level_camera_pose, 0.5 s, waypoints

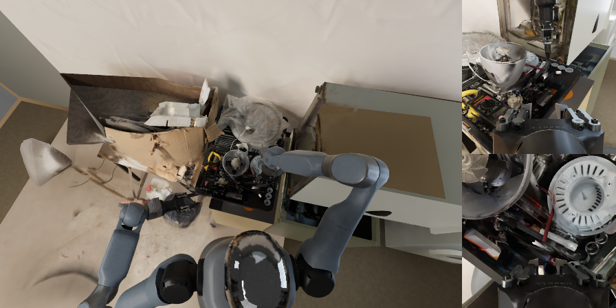R 168 1138 327, -8 99 -10, 92 12 37, 27. L -143 1065 232, 80 50 32, 36 1 -93, 39. Camera 1201, 1 92 40, 100 -1 0
R542784332492599490592512537027 L464766308580550532536501407039

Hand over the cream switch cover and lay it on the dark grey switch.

R543790319494598479591514540026 L489774309578552535541500409034
